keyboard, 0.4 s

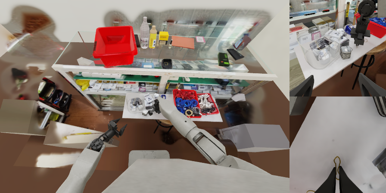R 125 917 356, 1 100 -2, -57 2 82, 5. L -165 730 195, 57 34 75, 79 0 -61, 70. Base. Head 0 60. Camera 930, 0 87 50, 100 0 0

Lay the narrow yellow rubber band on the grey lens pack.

R> a1 w1 x4
